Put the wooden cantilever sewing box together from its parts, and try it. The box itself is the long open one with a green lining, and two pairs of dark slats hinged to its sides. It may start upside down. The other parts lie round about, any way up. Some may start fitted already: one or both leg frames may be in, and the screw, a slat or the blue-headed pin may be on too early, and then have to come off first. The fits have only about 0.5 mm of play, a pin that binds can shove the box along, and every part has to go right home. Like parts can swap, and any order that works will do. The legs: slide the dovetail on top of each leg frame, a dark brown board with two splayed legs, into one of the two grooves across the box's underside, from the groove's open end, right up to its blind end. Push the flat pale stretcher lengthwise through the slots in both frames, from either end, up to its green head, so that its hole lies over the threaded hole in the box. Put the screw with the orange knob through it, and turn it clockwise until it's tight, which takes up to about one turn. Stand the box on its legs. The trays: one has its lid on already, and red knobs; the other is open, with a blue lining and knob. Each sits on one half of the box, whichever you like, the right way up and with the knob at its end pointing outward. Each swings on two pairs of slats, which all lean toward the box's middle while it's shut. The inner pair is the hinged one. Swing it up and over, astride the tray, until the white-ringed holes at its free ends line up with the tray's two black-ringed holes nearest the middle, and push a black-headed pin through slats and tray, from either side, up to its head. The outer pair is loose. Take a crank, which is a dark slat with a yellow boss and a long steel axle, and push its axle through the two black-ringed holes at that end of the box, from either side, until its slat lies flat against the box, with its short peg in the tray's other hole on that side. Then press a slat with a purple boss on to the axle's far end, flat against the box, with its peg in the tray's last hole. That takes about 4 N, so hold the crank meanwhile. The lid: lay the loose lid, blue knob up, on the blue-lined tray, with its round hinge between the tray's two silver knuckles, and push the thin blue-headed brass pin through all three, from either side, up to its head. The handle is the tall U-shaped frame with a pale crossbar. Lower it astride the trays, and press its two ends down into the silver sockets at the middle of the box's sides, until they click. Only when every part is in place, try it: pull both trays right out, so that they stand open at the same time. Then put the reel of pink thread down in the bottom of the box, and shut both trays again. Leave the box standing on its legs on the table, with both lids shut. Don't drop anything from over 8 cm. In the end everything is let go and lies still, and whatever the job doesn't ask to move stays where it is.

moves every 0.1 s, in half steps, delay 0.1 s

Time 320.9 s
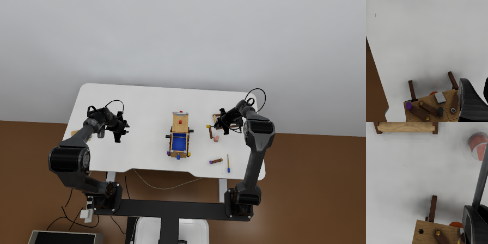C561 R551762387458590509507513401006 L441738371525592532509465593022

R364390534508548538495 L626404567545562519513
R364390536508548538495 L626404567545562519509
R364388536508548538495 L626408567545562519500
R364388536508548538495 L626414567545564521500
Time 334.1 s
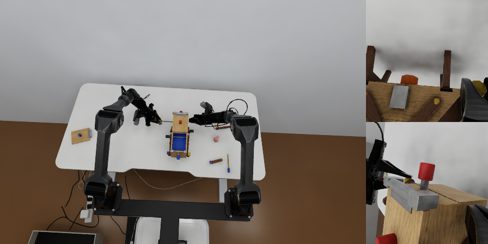C561 R517770399419554522558581513000 L475775400560579490506508600016

L520500499
L520500499
L518500499
L518500499498498498490
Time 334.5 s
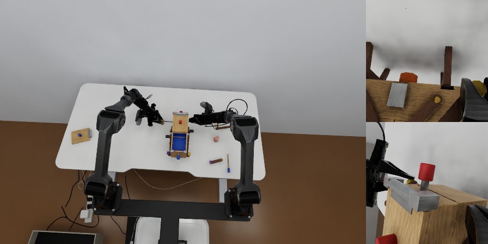C561 R517770399419554522558581513000 L478775400560579490506508600016

L518500499
L520500499
L520500499
L520500499
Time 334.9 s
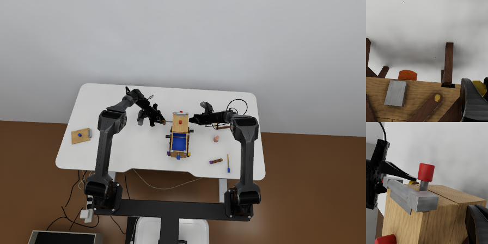C561 R517770399419555522558580513000 L481775400561579490506508599016

L520498499
L514500499
L508500500
hold
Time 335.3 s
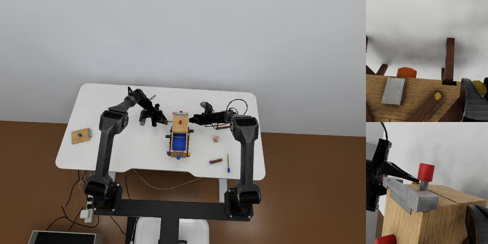C561 R517770399419555522558580513000 L483775400561579490506508599016

hold
hold
R498500500 L506500500
R496500500 L514500499
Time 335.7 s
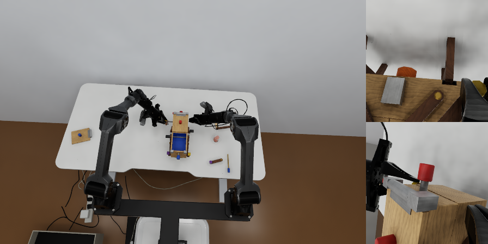C561 R517770399419555522558580513000 L483775400561579490505509599016

L518500499
R498500498 L520500499
R498500498 L522498499
R498500498 L524498499
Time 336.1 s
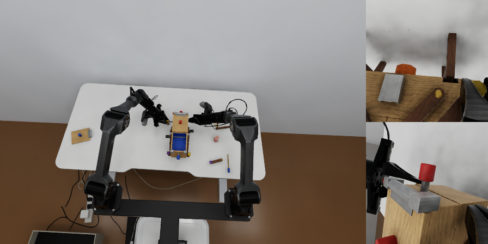C561 R517770399419555522558580513000 L486775399561579490505509599016

R494498496 L530496496500500498490
R494498494 L534496494
R492496494500498502500 L534494494500502496490
R492496492 L536492492
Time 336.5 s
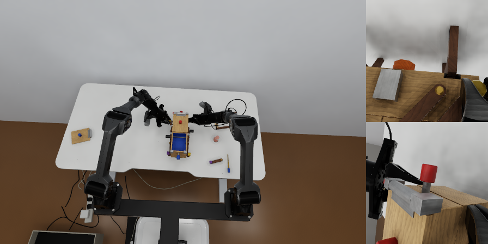C561 R516770399419555523558580513000 L490775399561579490505509600016

R492496492 L528494492
R492496492 L520494493
R492494492 L520494493
R492496492 L520494493
R492496492 L520494493
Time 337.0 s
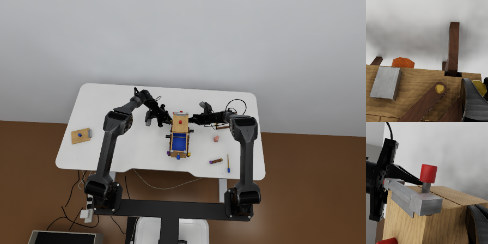C561 R516770399419555523558580513000 L491775399561579490505508600016

R494496492 L520494493
R494496492 L520494493
R494496494 L520494493
R494496494 L520494493
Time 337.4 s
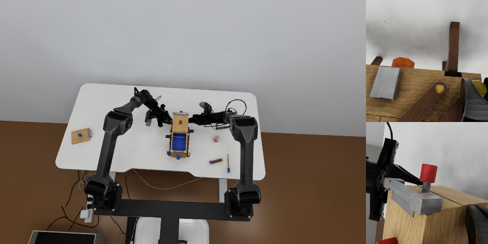C561 R516770399419555523558580513000 L491775399561579490505509600016

R494496494 L518494493
R494496496 L518494493
R494496496 L518494493
R494496496 L518494493
R494496496 L518494493
R494496496 L518494493
R496498496 L518494493
R508498498 L508498498
R522500497 L500500500500500500490
R552504491494504498500
R579508485488512495500
R596522462467532488500
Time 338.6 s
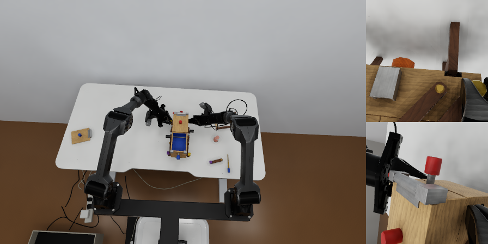C561 R517769396418553520556582513000 L491775399561579490505509599016

R607534444449550481500
R606544430437560476500
R604548424432562472500
R604548422432562472519
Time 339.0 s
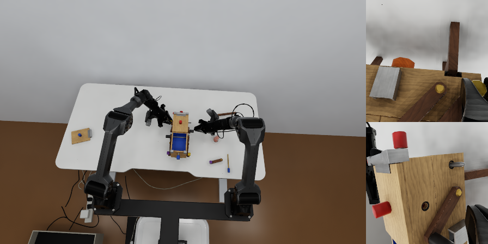C561 R527771382426565517560576474000 L491775399561579490505509600016

R604546420432562472519
R602546420432562472531
R601546418432562470520
R601546416432562470510
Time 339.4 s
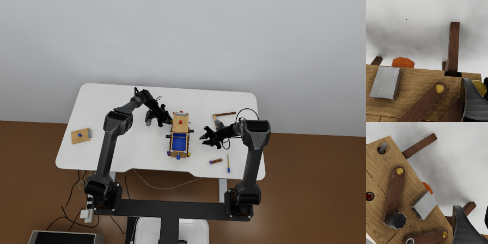C561 R535774368436576509556555437031 L491775399561579490505509600016

R599544414432562470500
R594542421438558471500
R588538429444554473500
R575532448459544476500
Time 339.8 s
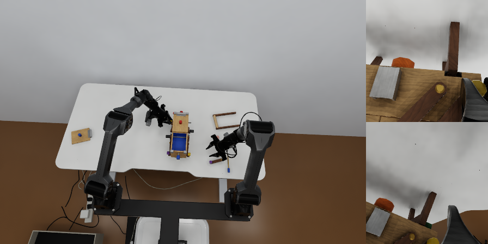C561 R546778351446584493537516408036 L491775399561579490505509600016

R566530462467536480500
R551526481481526483500
R544524493491518486500
R536520500497514488500
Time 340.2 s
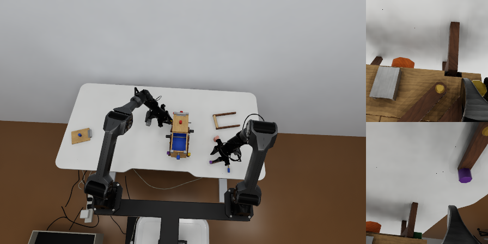C561 R550779346449585487528502404036 L491775399561579490505509600016

R534520504499512490500
R534520504499512490500
R534520506499510490500
R528518504499508490500
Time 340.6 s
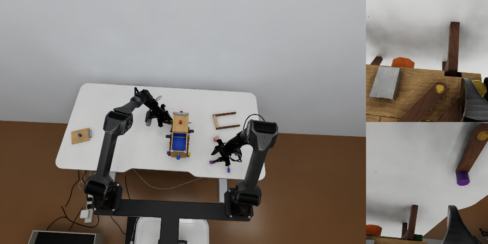C561 R551780346450586488526501403036 L491775399561579490505508600016

R518512503500506494500
R508506502
hold
hold
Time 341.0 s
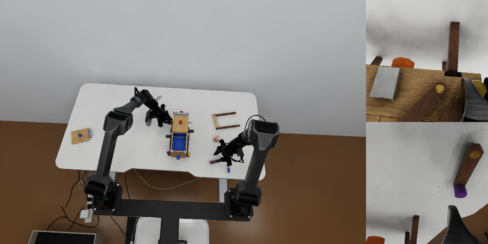C561 R554782347453587489523500403036 L491775399561579490505508600016

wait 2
R494508498
R490518497
R480534495
R472544496
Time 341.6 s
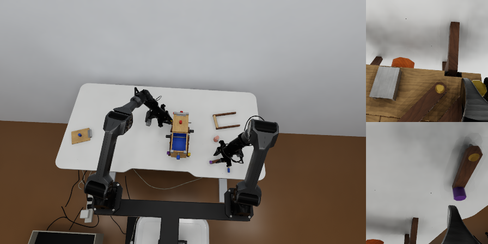C561 R554784346453587489522499402036 L491775399561579490505508600016

R468550496
R468550498
R474542499
R480532503
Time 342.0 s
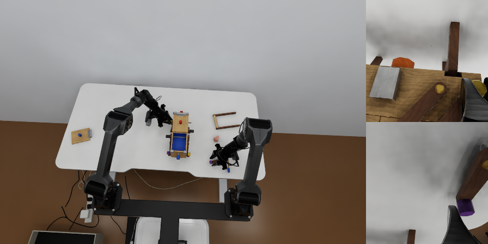C561 R549793343453587488522498403036 L491775399561579490505508600016

R488518509
R493508510
R497502510
R497500512
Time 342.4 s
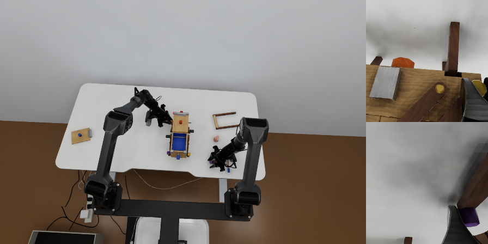C561 R548795343453587487522498403036 L491775399561579490505508600016

R497500510
R497500510
R499500510
R498500508
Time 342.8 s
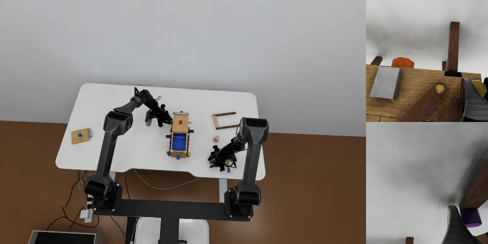C561 R547795343453587488522499402036 L491775399561579490505508600016

R498500504
hold
hold
hold
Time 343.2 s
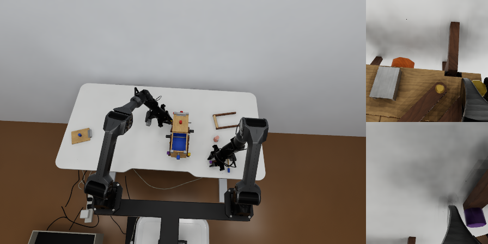C561 R547795344453587488522499403036 L491775399561579490505508600016

hold
R502500500500500500463
R500500500500500500463
R500500500500500500478
R500500500500500500485
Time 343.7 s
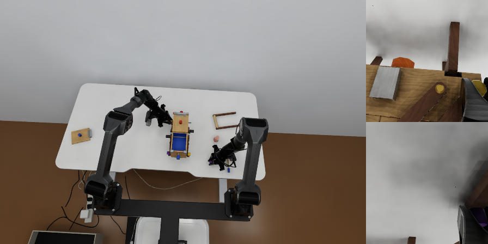C561 R547795344453587488522499403016 L491775399561579490505508600016

R500500500500500500485
R500500500500500500485
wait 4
R500484500
R500470500502498500490
R500440502512482493490
R500420498519466489490
R500416494529446480490
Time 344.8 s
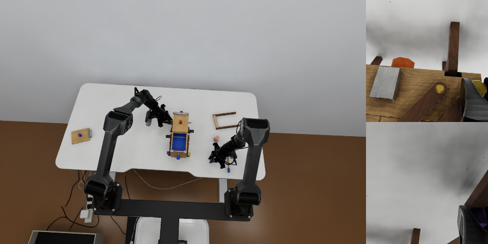C561 R547789346455589491527504404016 L491775399561579490505508600016

R502424496537432476490
R502438500542424472490
R502446504546422471490
R502452508549422473490
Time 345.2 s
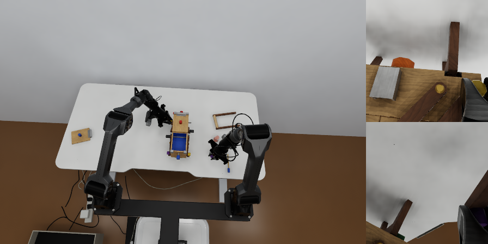C561 R546777347469595497561518423016 L491775399561579490505508600016

R501454516551422473490
R499456524553420473490
R498456532553420473490
R494458540553420473490
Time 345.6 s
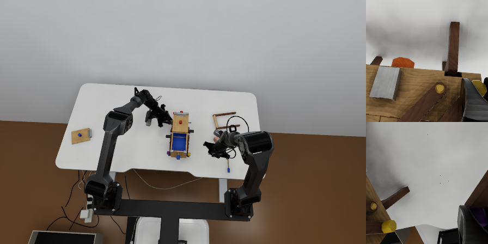C561 R545770350480597512590523462016 L491775399561579490505508600016

R491460547553420475490
R485466555555420475490
R483468561555418473490
R480472569555418473490
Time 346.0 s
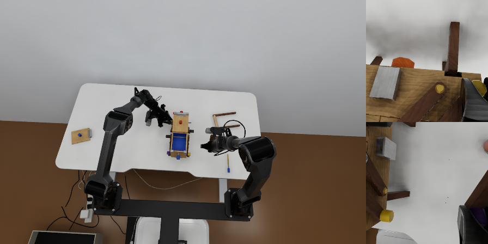C561 R544764357483593531598514510016 L491775399561579490505508600016

R476476573555418473490
R471482580555418475490
R467490582553416477490
R463496588553416481490
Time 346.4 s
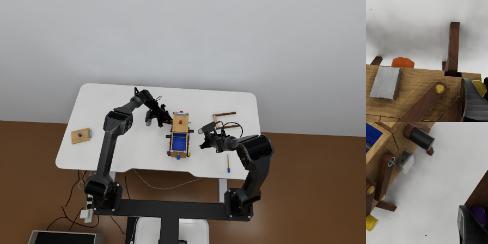C561 R540762368478585548584492553016 L491775399561579490505508600016

R461496596555416485490
R458502601558414491490
R456508599558414495490
R457524591556414501490
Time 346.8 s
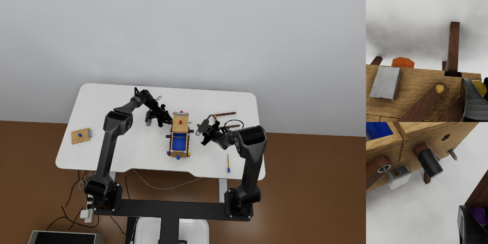C561 R535764383459572556551467580016 L491775399561579490505508600016

R461536580556414505490
R465546558551420509490
R470548540545428511490
R469530518531450510490
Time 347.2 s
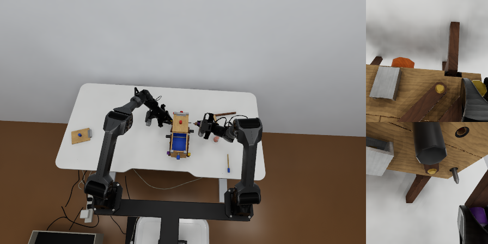C561 R529773397434556550515445582016 L491775399561579490505508600016

R468510506518472507490
R476494501508488506490
R486490503504494504490
R492490502504496504490
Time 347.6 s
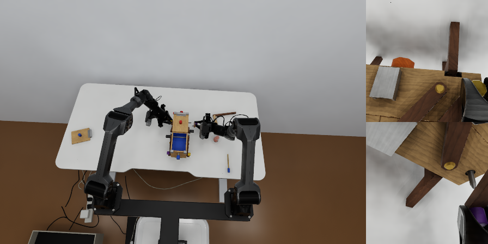C561 R526777398425550543503437578016 L491775399561579490505508600016

R494492500
R494492498
R494492500
R496492500
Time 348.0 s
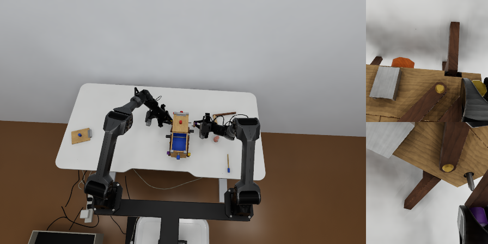C561 R526776398424548543504437577016 L491775399561579490505508600016

R498496500
hold
hold
hold
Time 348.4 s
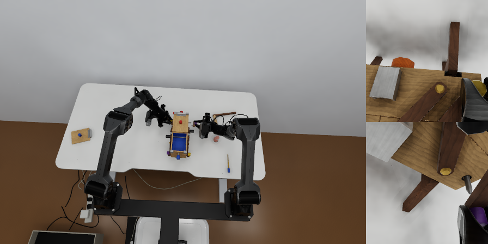C561 R525776398423548543504436577016 L491775399561579490505508600016

hold
R498500500496500502490
R498500500494498504490
R496500500
R494502498
R492502498
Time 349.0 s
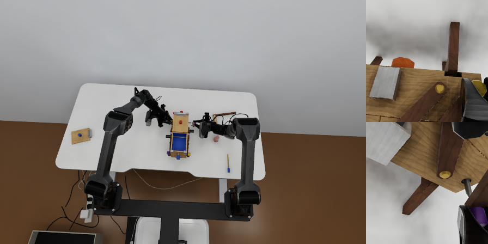C561 R524776398422547541503437578016 L491775399561579490505508600016

R490502501
R488502501
R486502501
R482498501500502502490 L504498498
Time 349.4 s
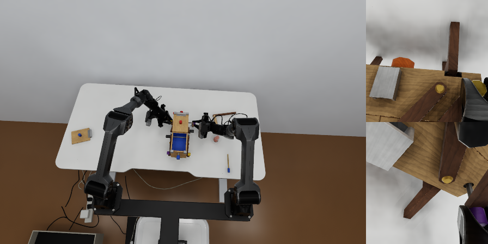C561 R523776398422547540502437578016 L491775399561579490505508600016

R478496499500500502490 L510498495498500498490
R470494496500498502490 L514496493
R463490492502494504490 L516494493498502498490
R461488490502494504490 L518494493
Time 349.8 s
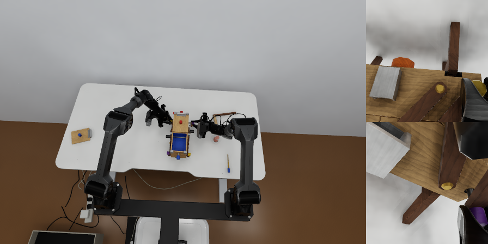C561 R521776398422547541503437578016 L492775399561579490505508599016

R463486492502494506490 L516494495
R468486496502496506490 L512494497
R462486494502494506490 L514494497498500496490
R458484494502494506490 L514494495
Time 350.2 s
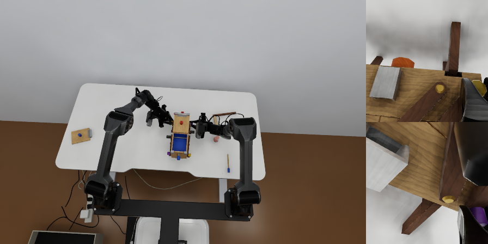C561 R519776398421547540503438578016 L493775399561579490506508599016

R456484495504494506490 L514492495
R456484493502494506490 L514492495
R457484490504492506490 L514494495
R457484490504492506490 L516494493
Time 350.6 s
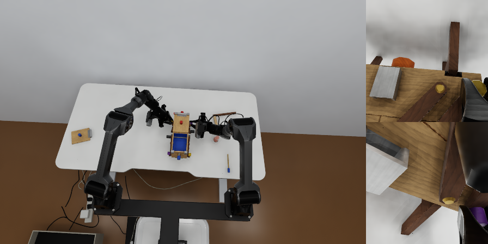C561 R519776398422547541504438578016 L492775399561579490505509599016

R457484490504492506490 L516492493
R457484490502492506490 L516494493
R457484490502492506490 L516494493
R457484490502492506490 L516494493
R457484490504492506490 L516494493
R457484490504492506490 L516494493
R457484488504492506490 L516492493
R480492495502496502514 L508496498500502498514
R500500502500500500514 L500500500500500500514
R498500500500500500511 L500500500500500500511
L492500502
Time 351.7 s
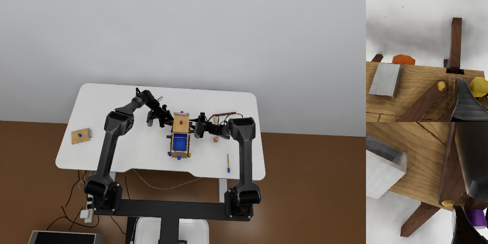C561 R518776398422547541504437578027 L494775398562578490505509599028

L492500504
L492500506
L492500506
L492500506
L492500506
L492500506
L492500506
L492500504
L494500504
L494500504
L494500504
L494500504
L494500504
L496500502
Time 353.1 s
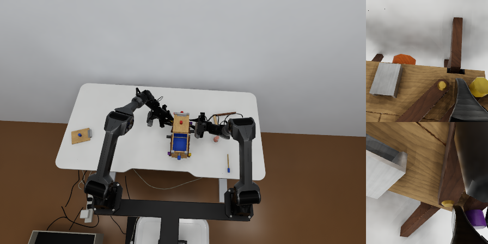C561 R518776398422546541504437578028 L493775398562578490505509599028

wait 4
R512496495 L488492501
R523490489 L478480503
R549480477498504500500 L454462505500500502500
R571466472500506498500 L432444508502498504500
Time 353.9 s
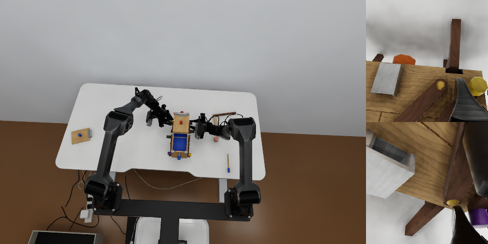C561 R519776397422547541504439579028 L492774399561578490505509599028

R598456454496526498500 L390458500501496514500
R613450437490544497500 L357480490501494522500
R622450425486560497500 L337504481500494528500
R628450425484572497500 L328516478500494530500
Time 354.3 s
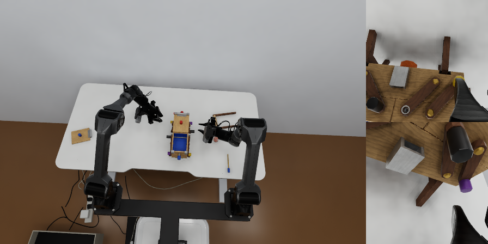C561 R536769385432552551518444581028 L471768399554584491500510599028

R632448426486576497500 L329520480502492532500
R634448426486578497500 L329518484504492534500
R634450424484578495500 L329518484506492534500
R634452420484578495500 L327518486506492534500
